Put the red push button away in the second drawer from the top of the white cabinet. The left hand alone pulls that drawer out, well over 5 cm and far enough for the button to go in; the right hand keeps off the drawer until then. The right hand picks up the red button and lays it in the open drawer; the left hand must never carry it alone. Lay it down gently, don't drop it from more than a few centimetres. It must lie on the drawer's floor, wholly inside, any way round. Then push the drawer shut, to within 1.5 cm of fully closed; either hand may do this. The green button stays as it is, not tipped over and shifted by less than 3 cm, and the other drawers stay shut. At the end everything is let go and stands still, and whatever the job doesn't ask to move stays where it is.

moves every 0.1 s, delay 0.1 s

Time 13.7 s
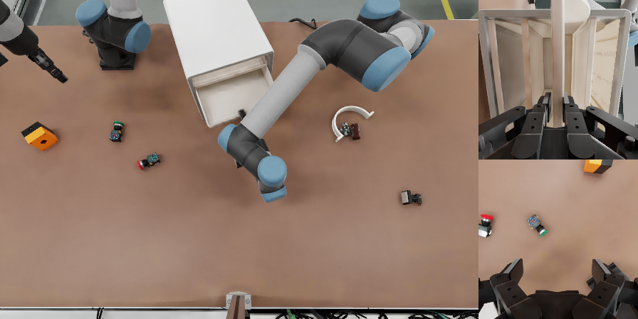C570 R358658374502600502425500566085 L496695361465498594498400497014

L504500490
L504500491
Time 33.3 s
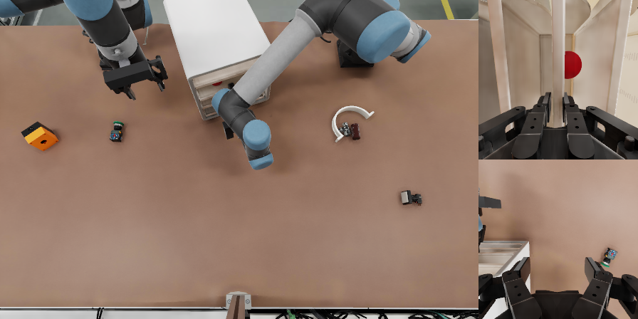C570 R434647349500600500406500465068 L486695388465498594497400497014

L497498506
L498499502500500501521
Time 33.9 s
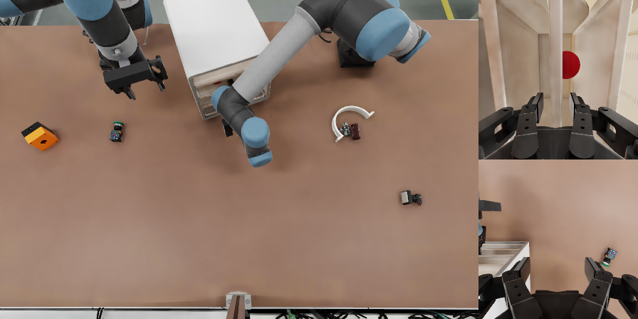C570 R434647349500600500406500465068 L486694390465498594498400497034

L503501489
L504503486
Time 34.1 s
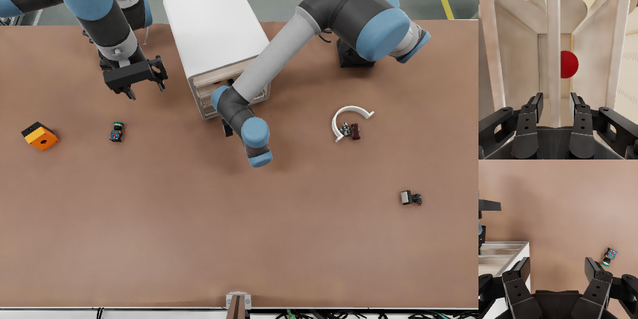C570 R434647349500600500406500465068 L486693389465498594498400497036

L504504487
L503504488
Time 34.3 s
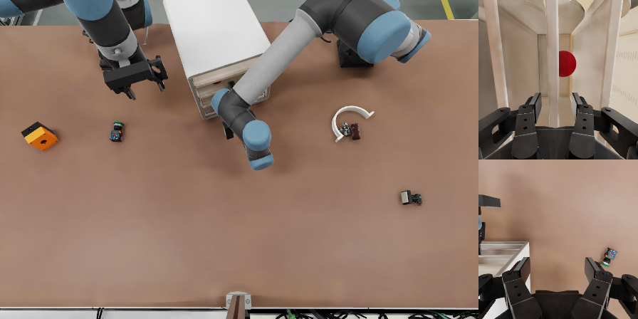C570 R434647349500600500406500465068 L487693387466498594498400497039

L503504489
L502505491
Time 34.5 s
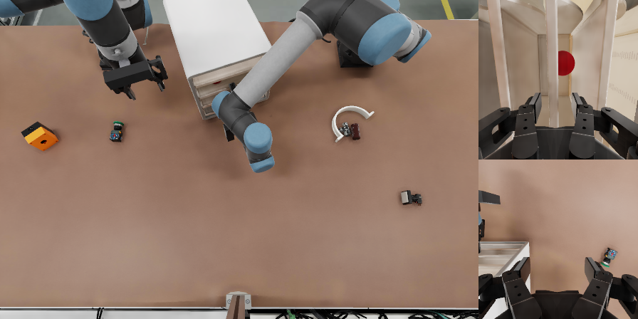C570 R434647349500600500406500465068 L488693385466498594498400497039

L503501490500500499540
L503497489500500499540
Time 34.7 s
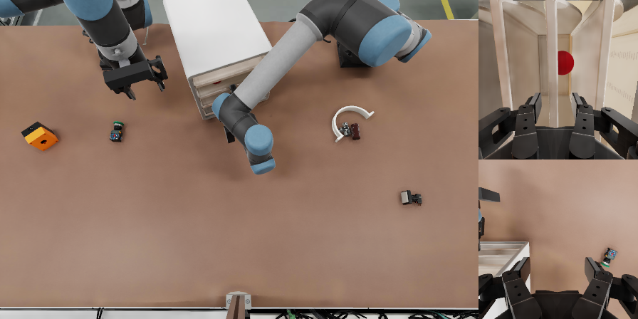C570 R434647349500600500406500465068 L488693383466498594498400497039

L504493488500500500540
L504492488500499500534
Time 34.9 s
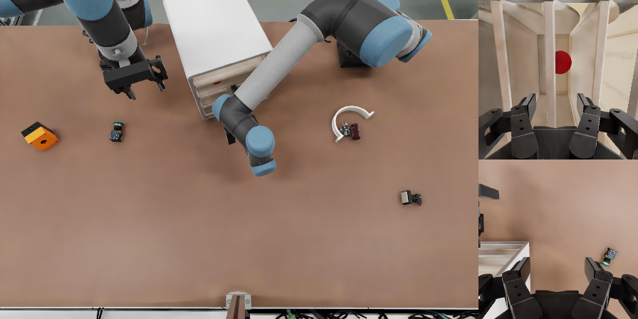C570 R434647349500600500406500465068 L489692381466498594498400497058

L504494488500499500521
L502498492500500499508
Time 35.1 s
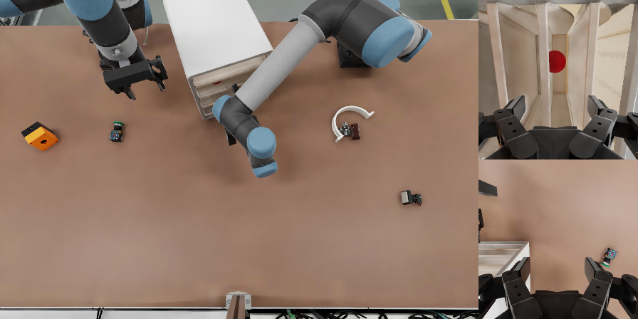C570 R434647349500600500406500465068 L490690379466498594498400497081

L500500496
L500503499
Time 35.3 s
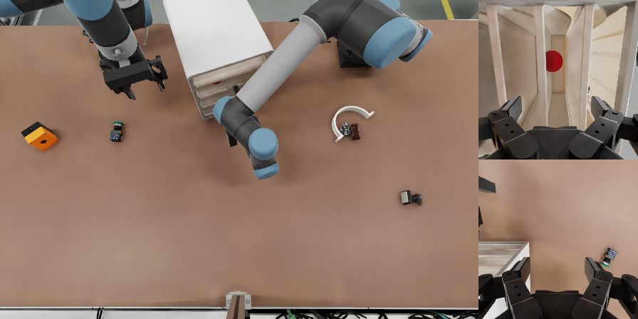C570 R434647349500600500406500465068 L490688378466498594498400497085

L500504499
L500504499
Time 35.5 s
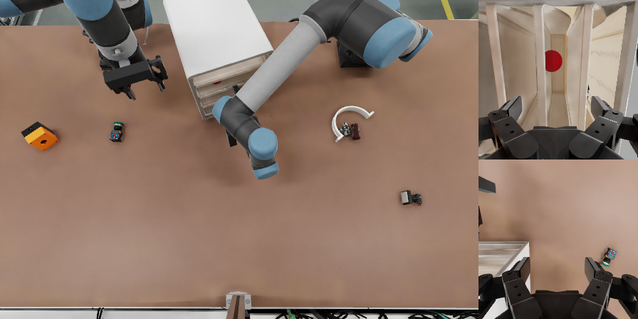C570 R434647349500600500406500465068 L490688378466498594498400497085

L499503499
L499502500
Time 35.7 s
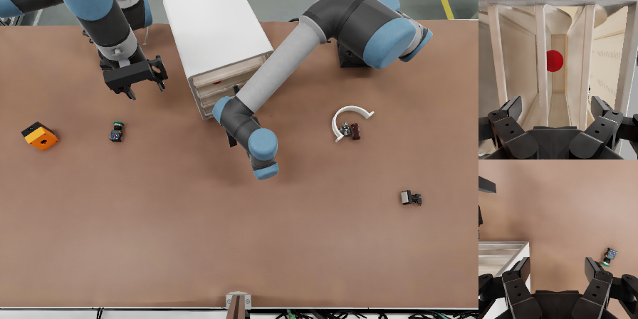C570 R434647349500600500406500465068 L490689378466498594498400497085

hold
hold
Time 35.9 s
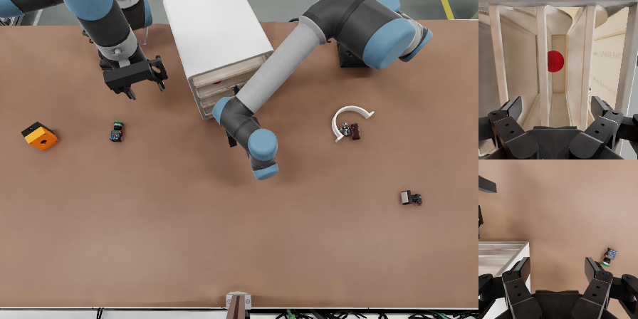C570 R434647349500600500406500465068 L490689378466498594498400497085

hold
hold
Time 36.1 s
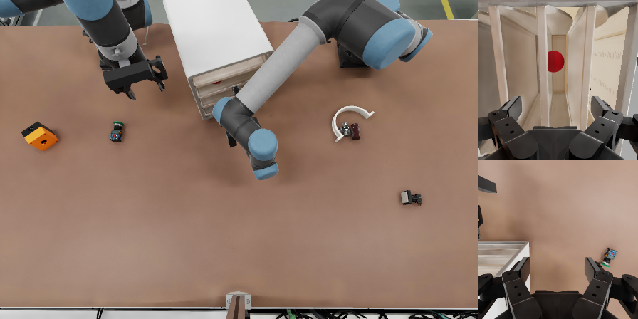C570 R434647349500600500406500465068 L490689378466498594498400497085

hold
hold
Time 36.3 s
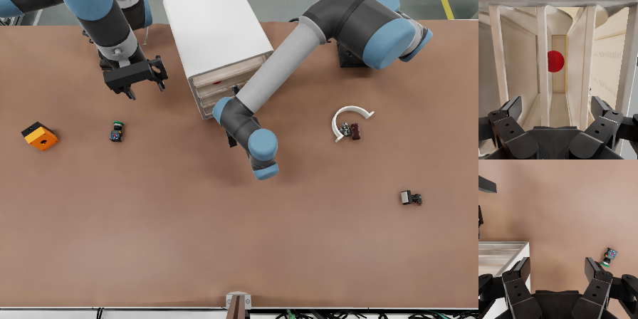C570 R434647349500600500406500465068 L490689378466498594497400497085

hold
hold
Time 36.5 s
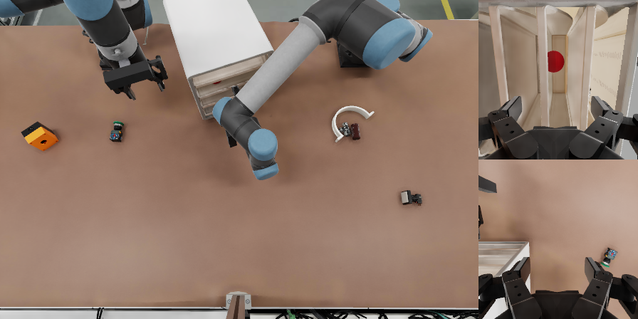C570 R434647349500600500406500465068 L490689378466498594497400497085

hold
hold
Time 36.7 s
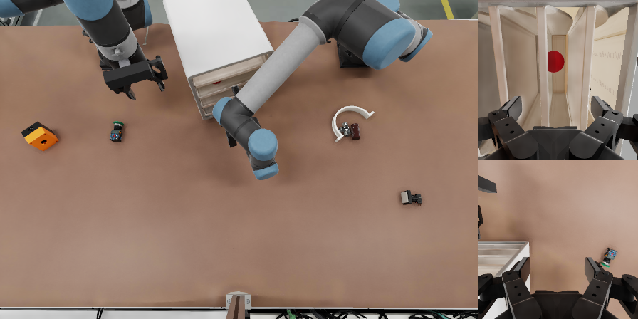C570 R434647349500600500406500465068 L490689378466498594497400497085

hold
hold
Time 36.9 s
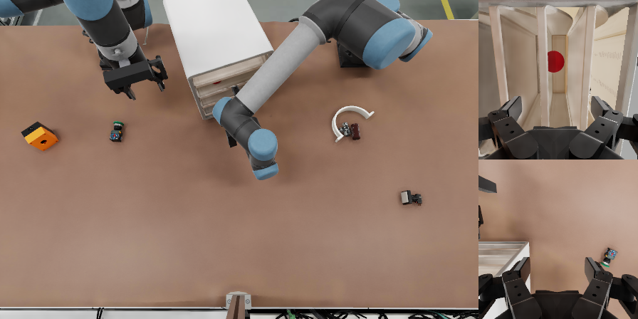C570 R434647349500600500406500465068 L490689378466498594497400497085

done
